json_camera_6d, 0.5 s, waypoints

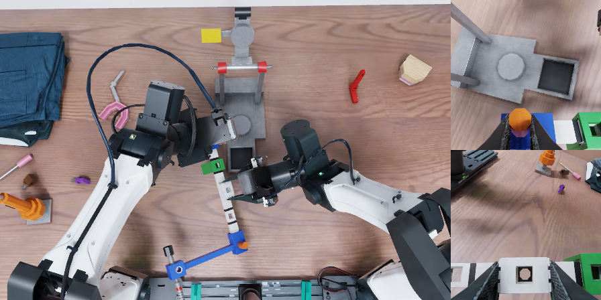R 9 83 796, -93 27 26, -27 -96 4, 34. L -28 -31 785, 52 -10 85, 27 96 -5, 13. Camera 891, 0 -33 -94
{"right": {"position": [0.009, 0.083, 0.796], "rotation": [-0.257, 0.030, -0.966, -0.269, -0.962, 0.042], "gripper": 0.034}, "left": {"position": [-0.028, -0.031, 0.785], "rotation": [0.809, -0.252, -0.531, 0.267, 0.962, -0.050], "gripper": 0.013}}

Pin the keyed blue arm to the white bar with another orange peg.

{"right": {"position": [0.010, 0.082, 0.796], "rotation": [-0.256, 0.034, -0.966, -0.268, -0.963, 0.037], "gripper": 0.000}, "left": {"position": [-0.032, -0.029, 0.797], "rotation": [0.799, -0.234, -0.554, 0.253, 0.966, -0.044], "gripper": 0.007}}
